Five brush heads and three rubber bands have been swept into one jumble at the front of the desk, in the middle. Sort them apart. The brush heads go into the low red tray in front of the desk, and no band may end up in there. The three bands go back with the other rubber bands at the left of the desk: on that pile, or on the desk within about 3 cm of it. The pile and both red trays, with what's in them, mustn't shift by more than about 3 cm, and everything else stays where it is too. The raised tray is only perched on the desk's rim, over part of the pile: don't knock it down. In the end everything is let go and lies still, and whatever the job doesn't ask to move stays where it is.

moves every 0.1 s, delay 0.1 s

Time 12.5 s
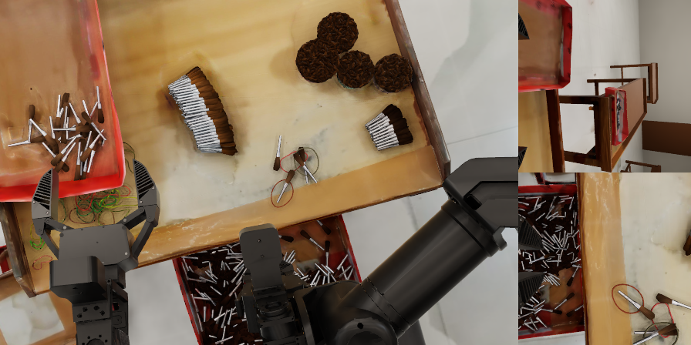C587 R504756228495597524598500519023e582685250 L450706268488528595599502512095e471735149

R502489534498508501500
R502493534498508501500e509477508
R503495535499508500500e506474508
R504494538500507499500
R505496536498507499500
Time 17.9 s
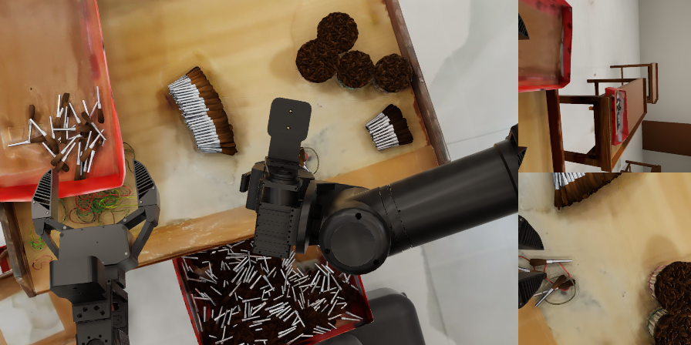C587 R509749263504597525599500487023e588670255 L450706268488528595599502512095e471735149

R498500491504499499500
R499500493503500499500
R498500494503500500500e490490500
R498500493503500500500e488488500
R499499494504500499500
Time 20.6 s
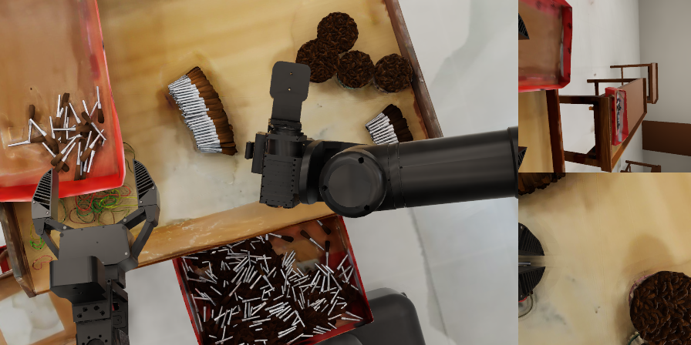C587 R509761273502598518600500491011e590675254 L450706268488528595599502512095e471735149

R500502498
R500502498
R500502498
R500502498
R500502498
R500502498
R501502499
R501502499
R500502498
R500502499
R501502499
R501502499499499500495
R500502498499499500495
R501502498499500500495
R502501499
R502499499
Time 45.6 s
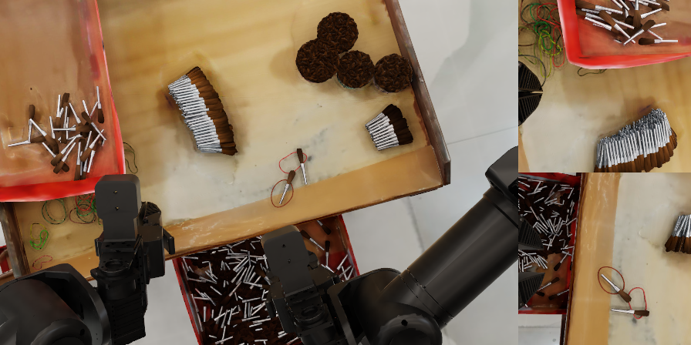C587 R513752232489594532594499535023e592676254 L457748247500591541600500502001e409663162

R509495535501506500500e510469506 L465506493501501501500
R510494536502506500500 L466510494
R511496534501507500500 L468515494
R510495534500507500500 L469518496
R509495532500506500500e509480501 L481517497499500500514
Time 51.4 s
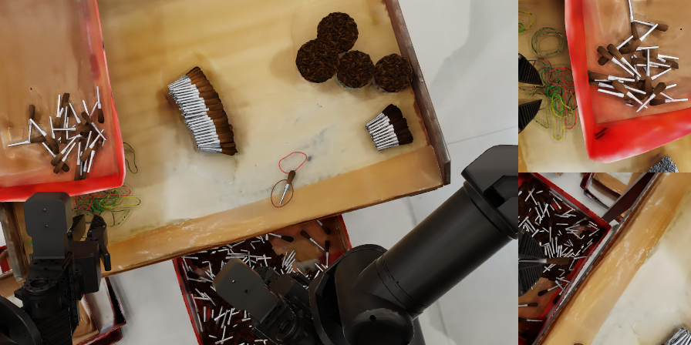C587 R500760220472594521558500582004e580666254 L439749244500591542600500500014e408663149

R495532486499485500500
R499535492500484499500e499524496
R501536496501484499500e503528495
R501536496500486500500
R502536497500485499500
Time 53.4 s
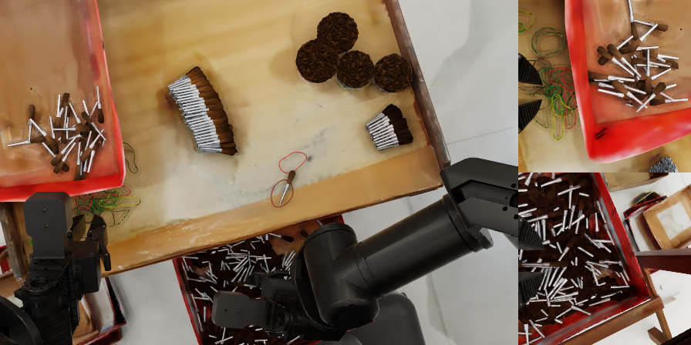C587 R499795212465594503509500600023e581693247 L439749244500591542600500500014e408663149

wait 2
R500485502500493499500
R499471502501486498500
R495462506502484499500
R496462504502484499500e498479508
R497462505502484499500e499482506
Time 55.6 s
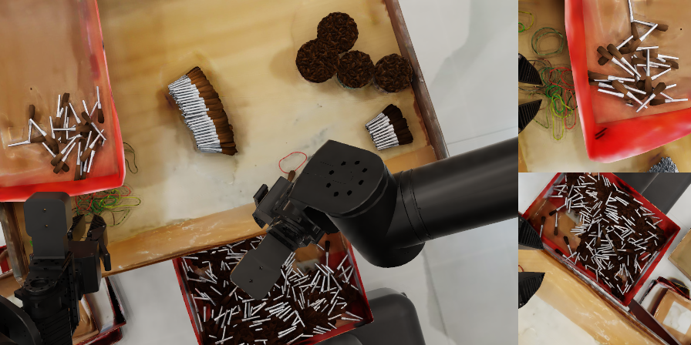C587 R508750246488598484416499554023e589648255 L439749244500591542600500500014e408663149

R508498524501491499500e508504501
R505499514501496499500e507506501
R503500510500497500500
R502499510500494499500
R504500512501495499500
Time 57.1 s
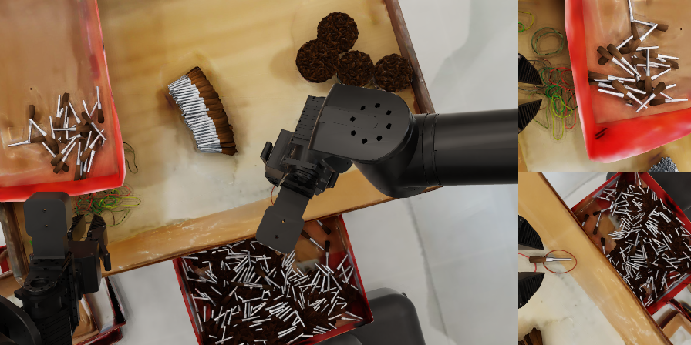C587 R513749259493599484407500537023e592650255 L439749244500591542600500500014e408663149

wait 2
R499509494500500500494
R497517487500500500494
R497524483499499500489
R498526485499499500491
R500520492500499500494
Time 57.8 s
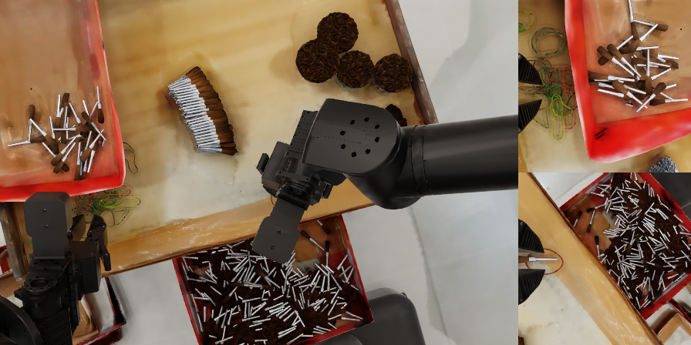C587 R511756255493598484407499537015e591653256 L439749244500591542600500500014e408663149

R500514497
R500509500e501512500
R501507498e502512500
R500504498499501500495
R500503499499500500495
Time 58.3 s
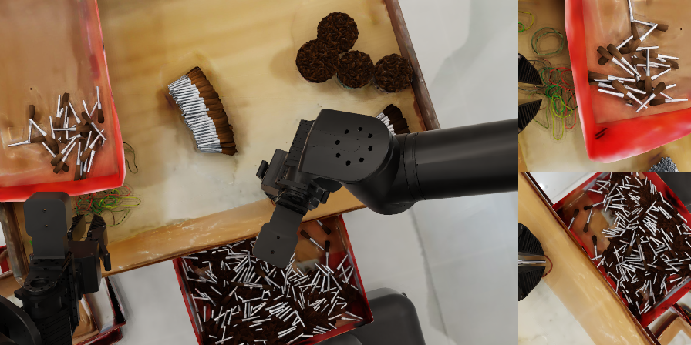C587 R511761254493598484407499537009e590658256 L439749244500591542600500500014e408663149

R500502499500500500495
R501502499500500499495
R501500499
R501497499
R501487498500500500504e507498500
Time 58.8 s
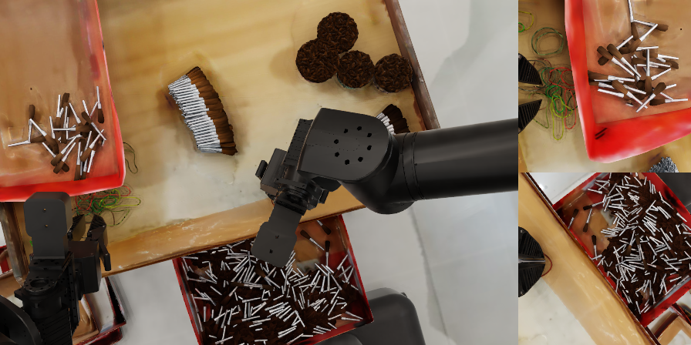C587 R511761254493598484407500537004e591657256 L439749244500591542600500500014e408663149

R501478497e510493500
R501472489
R503471482
R502481487
R500493495
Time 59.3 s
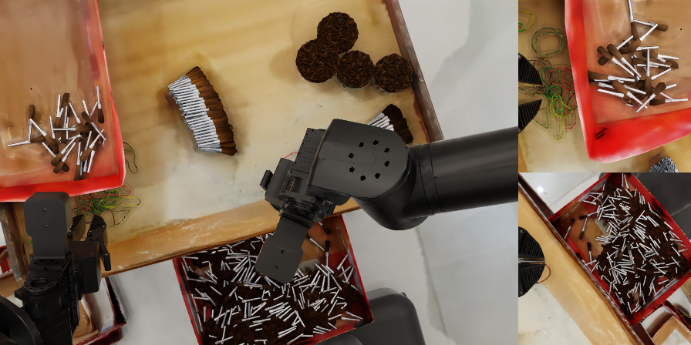C587 R513749249493599484407499537004e594654256 L439749244500591542600500500014e408663149

hold
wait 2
R495502487499507501500
R490504474498514502500
R488505465498515502500 L514500501499504500510
R488506464498515502500 L528500501498508501510
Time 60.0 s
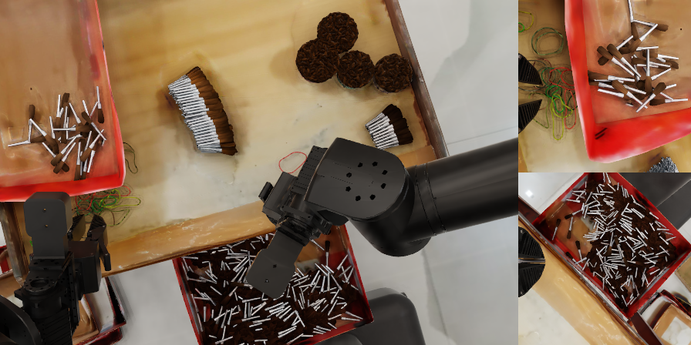C587 R510751241489598485415499553004e593656256 L441749244500591541600501499016e408662152

R487505464498515503500 L535500502497511501507
R487505465498516503500 L534500502497511501500
R487507465498516503500 L533500504497510501500
R487509465498515503500 L533500504497510501500
R488514467497515502500 L533499505497511502500
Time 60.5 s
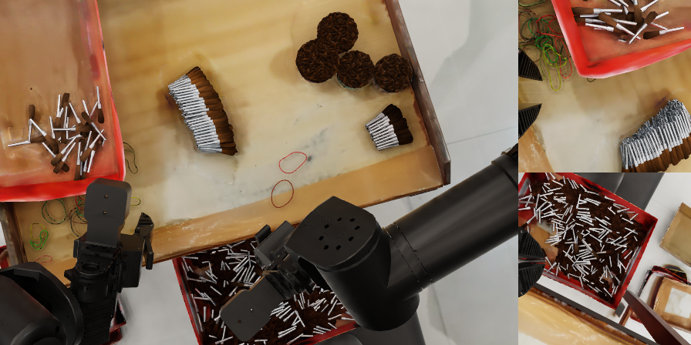C587 R505755225480597488435496576004e587673253 L459749246506593535598502480023e409661165

R488518468497516503500 L532499506497511502500
R491524473497517503500 L532499508497510501500e510503532
R493528476496517503500 L531500508497510501500e512504532
R495531484496517502500 L533501508497510501500
R497533490497517502500 L532500508497510501500
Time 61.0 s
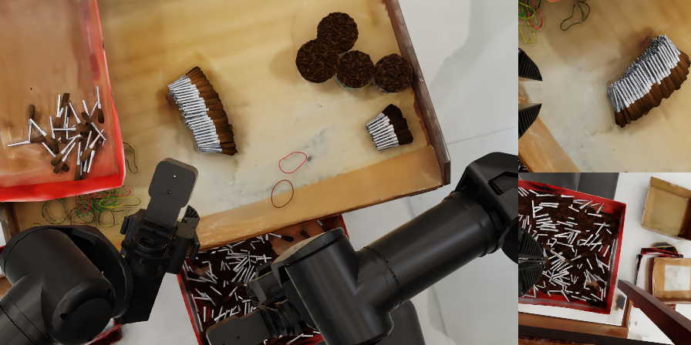C587 R501767214472596492460496592004e584699243 L475749249509595529592502462023e415660182

R500535493497517502500 L532500509497510502500
R502535493496517502500 L531500510497510502500
R502535495497518502500e515521482 L532499511498510501500
R501536495498518502500e514515486 L531499511498510501500
R504538497498516501500 L531499510497510501500
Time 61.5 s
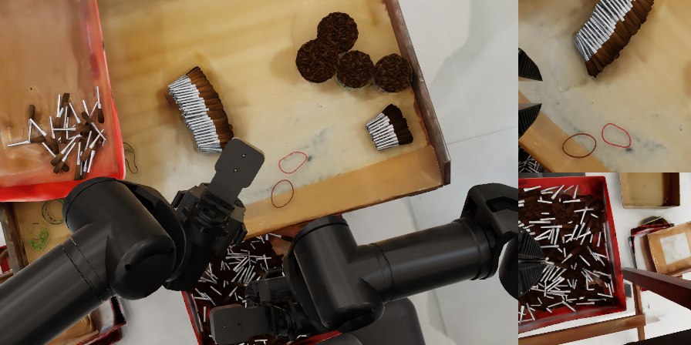C587 R500784213466594499491498600005e590714232 L492749254512597522584502445023e426659198

R504537494497515501500 L531499511497510501500e528504528
R503536495499509500500 L531499511497510501500e529505527
R503536494 L533501509497510501500
R502526496500500499519 L530500509497509501500
R502515497499500499519 L525500508498508501500
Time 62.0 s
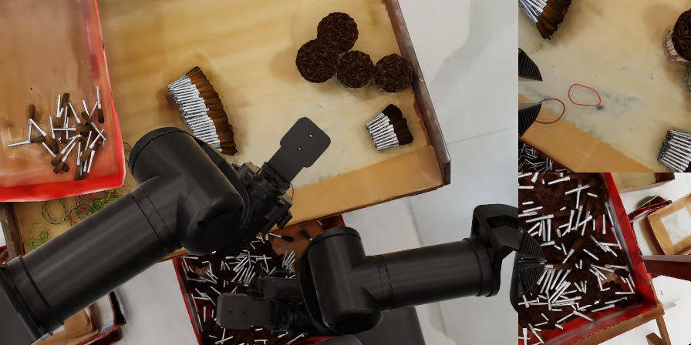C587 R501799211465594502504500600006e593719227 L506749258513598514573500432023e438659211

R499507499499500500515 L519500508499506501500
R500503500500500500506 L510500504499503501500
L502499502
R499493499
R499489499
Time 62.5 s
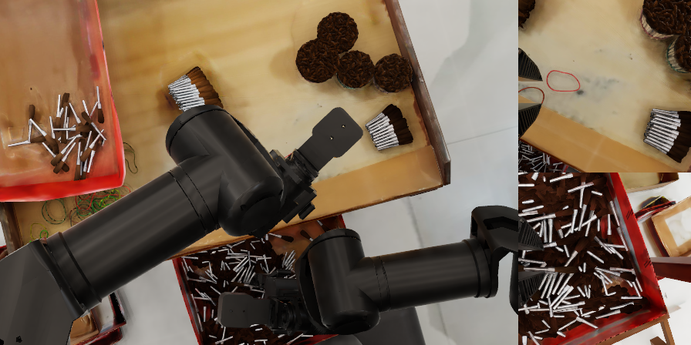C587 R501802211466594501504500600022e593719226 L512749261512599512568500427023e446658216

R499488499
R499491499
R500493499
R500493499e500496506
R500493499e500495506
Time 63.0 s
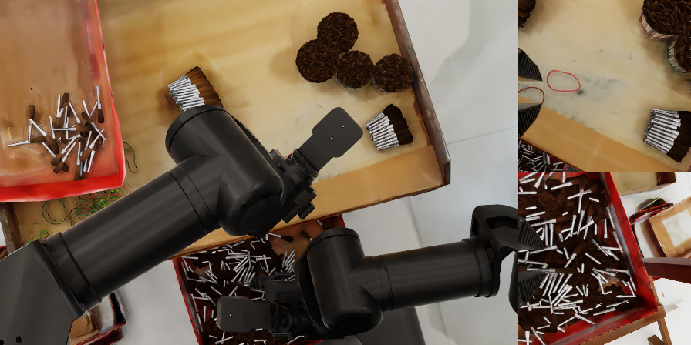C587 R501797210466594501504501600022e593719227 L512749261512599512568500427023e446658216

R500493502
R500496500
R499498501
hold
hold
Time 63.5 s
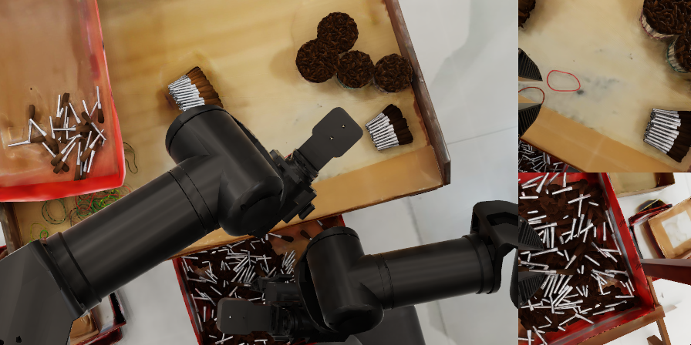C587 R501795210466594501504500600022e593718228 L512749261512599512568500427023e447659217

hold
L506509506500500500494
L511517512500500500494
L512524511500500500495
L510526509
L506520504
L502514500
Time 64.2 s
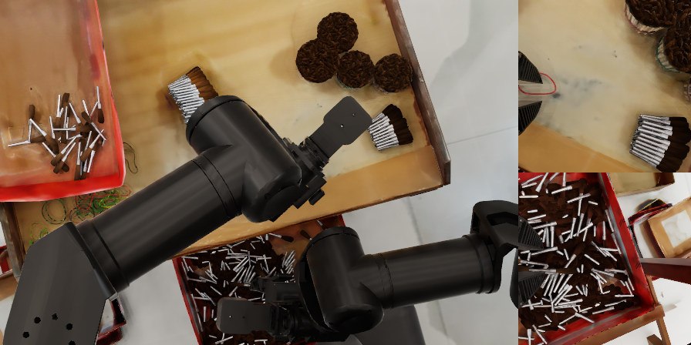C587 R501795210466594501504500600022e593718228 L517758265512599512568501427017e452663219

L500509500e499512499
L501508499e498512498
L501505499500500499494
L500503499500500500494
L499503499500500500491
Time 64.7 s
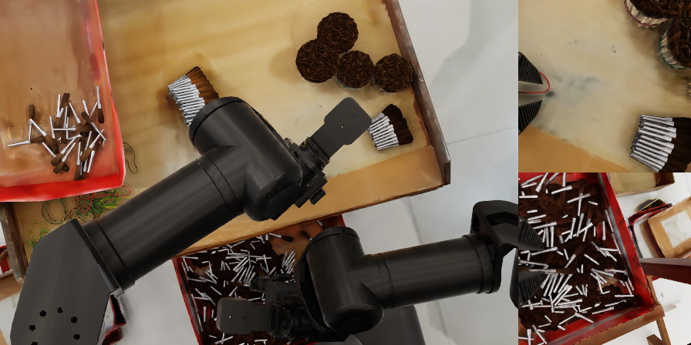C587 R501795210466594501504500600022e593718228 L517761266513598512568500427014e453667219

L498503500500500500492
L498500500500500500494
L498498500500500501495
L497488499
L497478499
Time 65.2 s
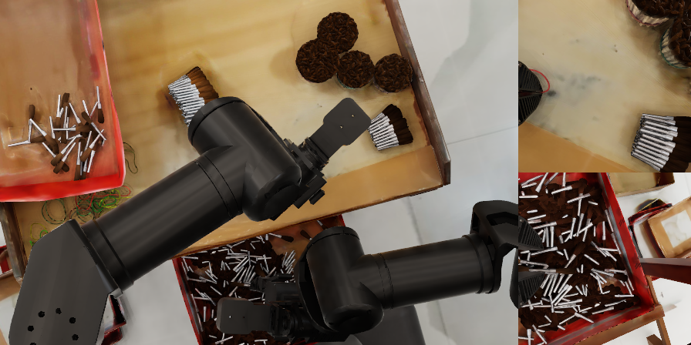C587 R501795210466594501504500600022e593718228 L517759265512599511568500427001e451666218

L491472496
L485471492
L489483495
L498494500
hold
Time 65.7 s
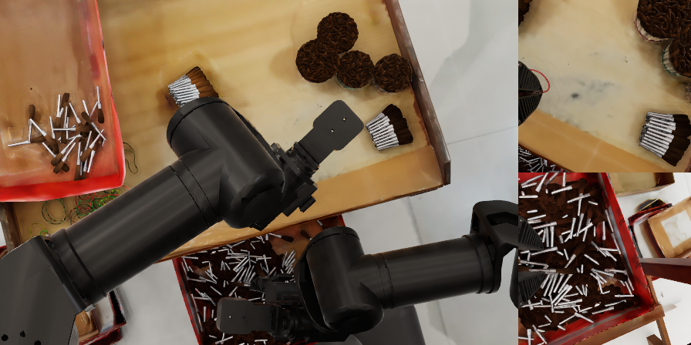C587 R501795210466594501504500600022e593718228 L513749263513599511568500427001e445661215

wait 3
L487500496502498499500
L474499492503496498500
L467500490502495497500
L469500489503496497500
L470500489503496497500
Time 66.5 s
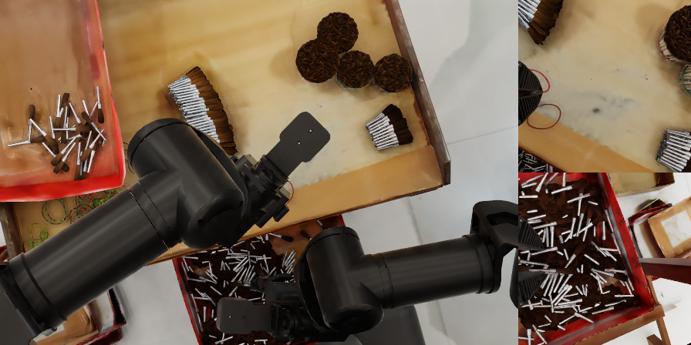C587 R501795210466594501504500600022e593718228 L501749259514598517572501431001e435662207

L470499489503496498500
L470499490502496498500
L470499490502496497500
L469499490503496497500e475509466
L469499489503496497500e477509464
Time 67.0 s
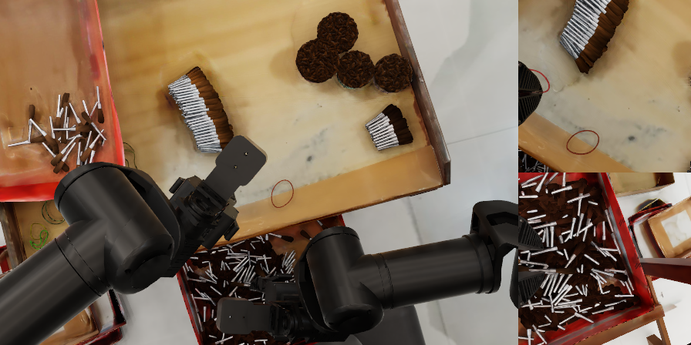C587 R501795210466594501504500600022e593718228 L484749254516596523577502436001e421663192

L470500488502496497500
L470500489503495498500
L470499490503495498500
L469500489502496497500
L469499490503496497500
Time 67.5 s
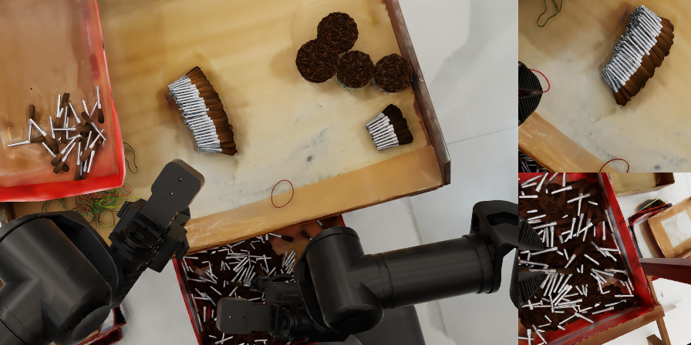C587 R501795210466594501504500600022e593718228 L468749249519594529582502442001e412665174

L469499490503495497500
L469501490503496497500
L468502491503496498500
L469506491502495498500
L470510492502496498500
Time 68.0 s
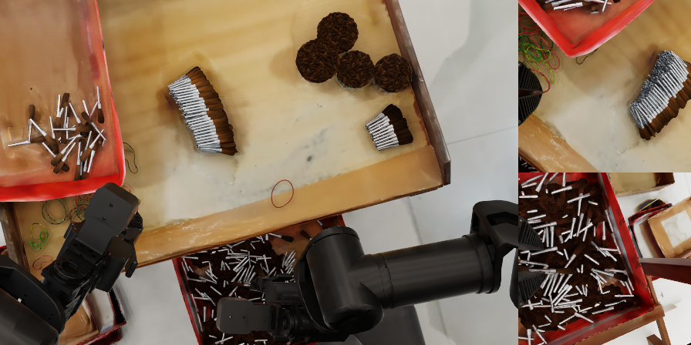C587 R501795210466594501504500600022e593718228 L452749245520591536586502449001e408665157

L471515494501498498500
L475517495
L483513497
L492510497499499500514
L498509499500499500514
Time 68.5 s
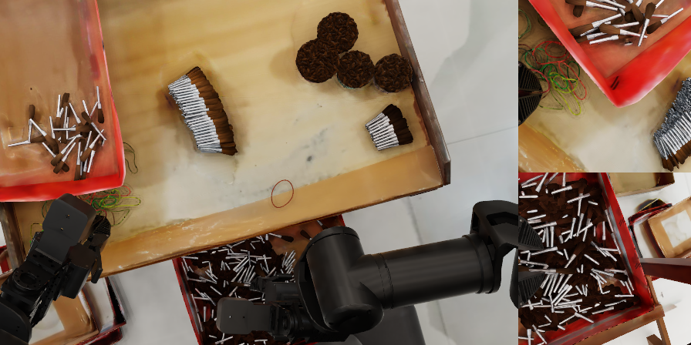C587 R501795210466594501504500600022e593718228 L442755243521591537587501450002e408665149

L499506499500499500511
L499502499499500500505
L500486499
L500471498
L500476501
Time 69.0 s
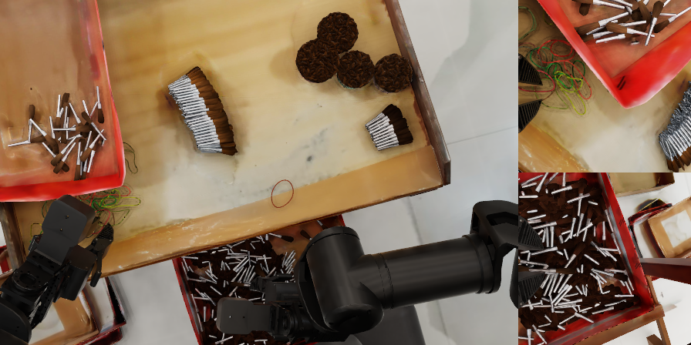C587 R501795210466594501504500600022e593718228 L442751242521591536587500451014e408665149

L499491501
hold
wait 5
L514500502499499501510
L528500504497498502510
L537498506497499502508
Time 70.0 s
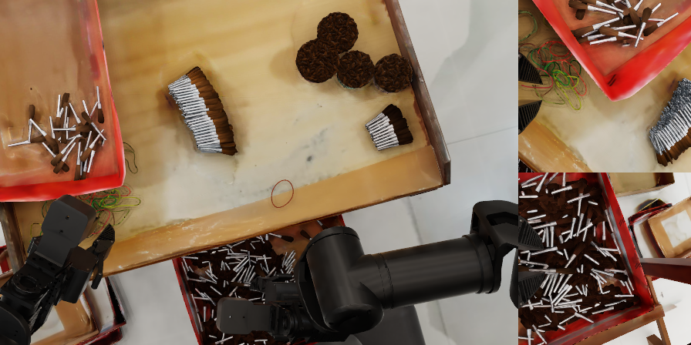C587 R501795210466594501504500600022e593718228 L448750242519592535588500452020e408664152

L534498507497498502500
L533499506497498501500
L533499507497498501500
L533499506497498502500
L533500506497498502500
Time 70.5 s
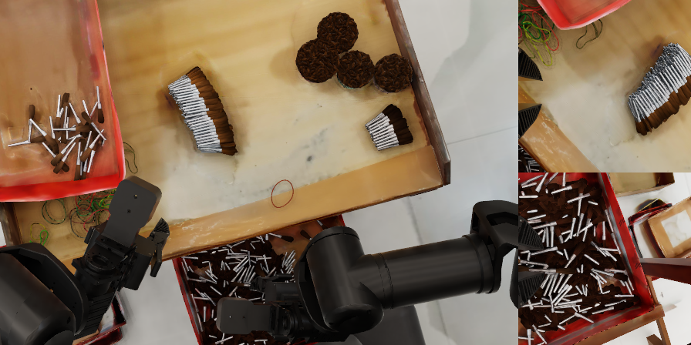C587 R501795210466594501504500600022e593718228 L465749245514594530590500456023e411666169

L534501505497498502500
L533500506497498502500e513510532
L534500506496498501500e515511531
L534501506496497501500
L534500506497497501500
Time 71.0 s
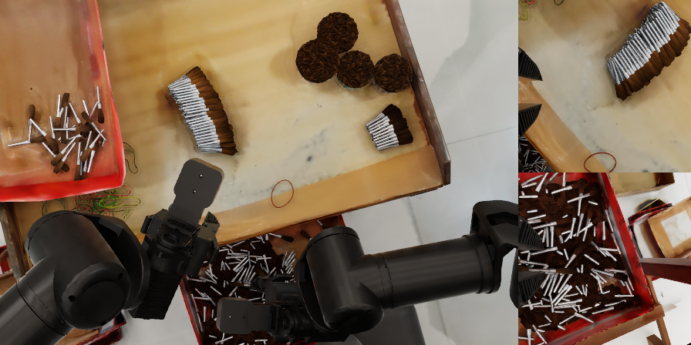C587 R501795210466594501504500600022e593718228 L481749247511596524591500459023e416669184

L534501504497498502500
L530500505497498502500
L526500504497498501500
L520500505
L511500503
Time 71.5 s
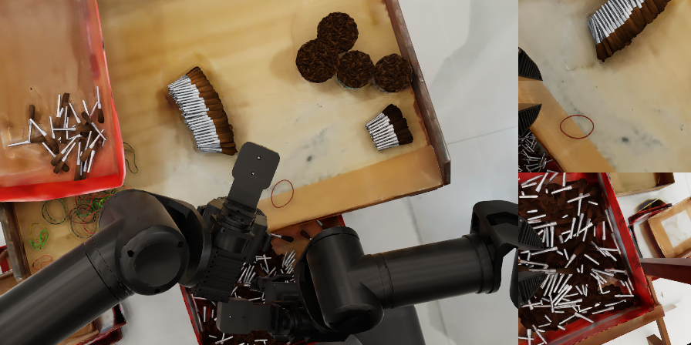C587 R501795210466594501504500600022e593718228 L497749249508598519593500463023e425670197

L508500502499499501500
L510501502
L511500503499499501500
L508500502
L507500503499499501500
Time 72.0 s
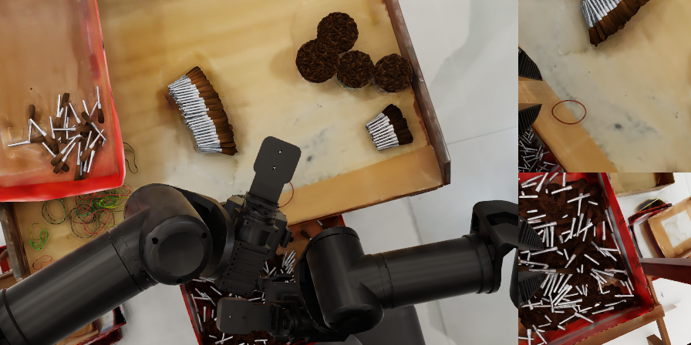C587 R501795210466594501504500600022e593718228 L502749250507598518593500464023e429670202

L507500502
L507500503
L506500502499499500500
L503500502
hold
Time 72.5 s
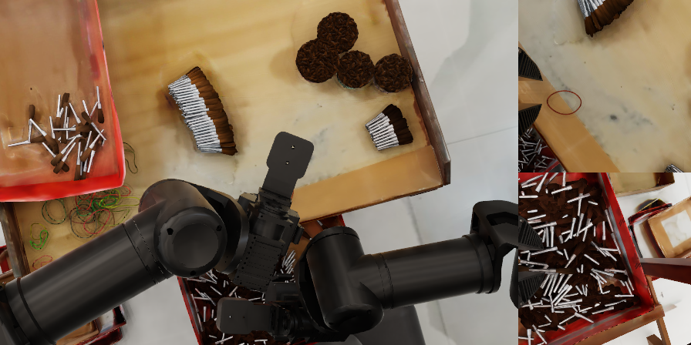C587 R501795210466594501504500600022e593718228 L505749250506599516593500464023e432671205

hold
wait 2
L503508508500500501494
L507516516500500501494
L508523515500500500494
L505526512
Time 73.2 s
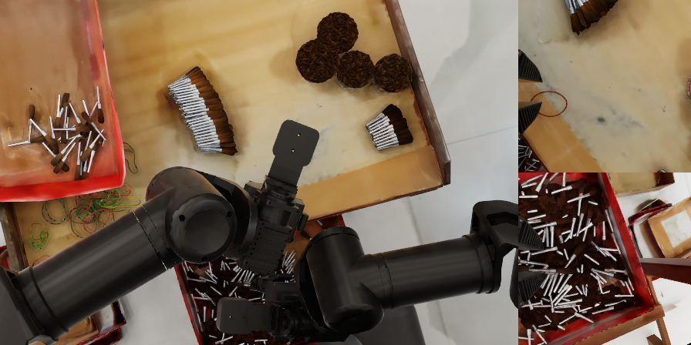C587 R501795210466594501504500600022e593718228 L507754256505598517594501465018e435672207

L502521505
L501514500
L501509498
L501507498
L501504499500501500494
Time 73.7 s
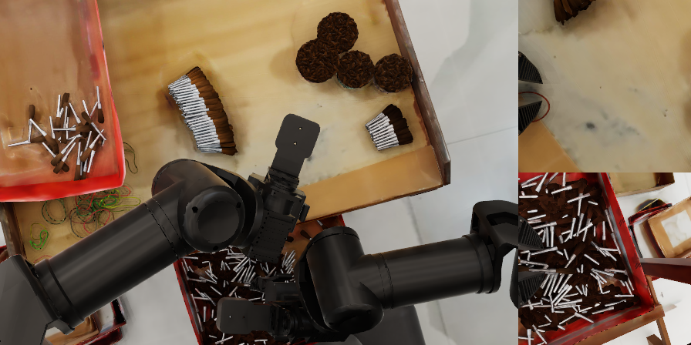C587 R501795210466594501504500600022e593718228 L507761257505598517594501465017e438676208

L501503500500501500494
L500503499500500500491
L499503499499500500492
L498500499499500500494
L497498499500500501495
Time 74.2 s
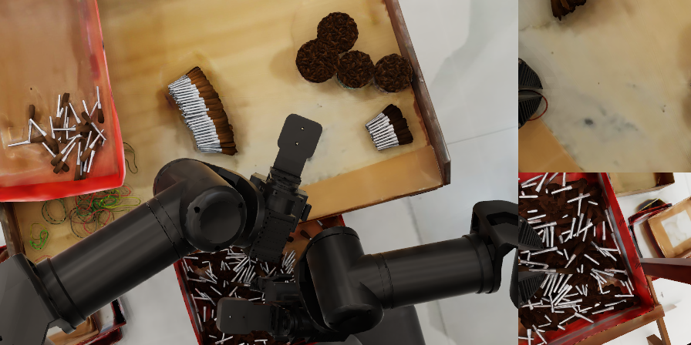C587 R501795210466594501504500600022e593718228 L508761257506598516593500464004e438676208

L496488499
L497478498
L491472495
L486471491
L490482494500500500504e489496491
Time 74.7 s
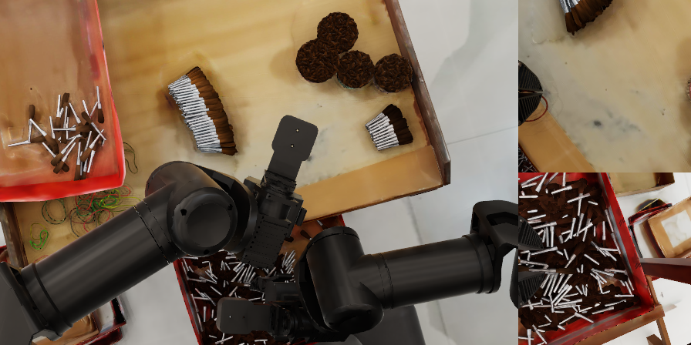C587 R501795210466594501504500600022e593718228 L504751254505599516593501464002e435672207

L497493499e496502496
hold
hold
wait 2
L487500498502498499500
L474500496504495499500
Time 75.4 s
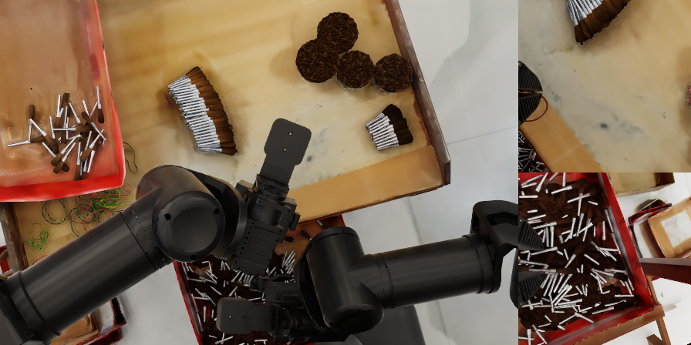C587 R501795210466594501504500600022e593718228 L501749254505598517594501465002e431671203

L469500494504494499500
L471499493503495499500
L470498494504495498500
L470499495504494498500
L470499494504494499500
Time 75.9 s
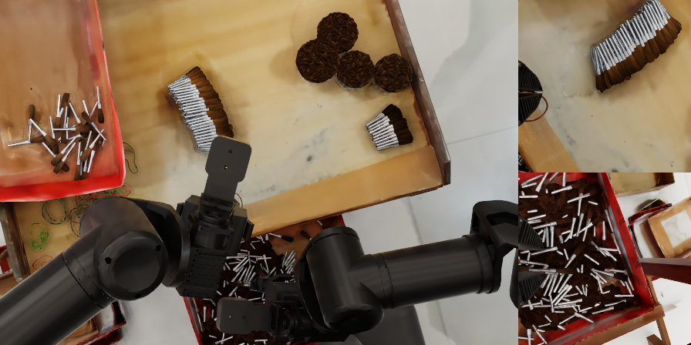C587 R501795210466594501504500600022e593718228 L484749251504597525597502476002e420671189

L471499495504495499500
L471499494504495499500
L470499494504495499500
L470499494504494498500
L470499495504494498500e490502468
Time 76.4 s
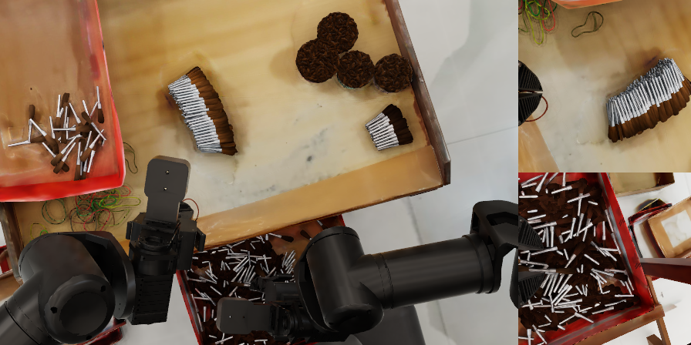C587 R501795210466594501504500600022e593718228 L470749249503595532599502484002e413670175

L470499495504495499500e492501469
L470499494503495499500
L470500494504494499500
L469502495504494499500
L471506495504495499500
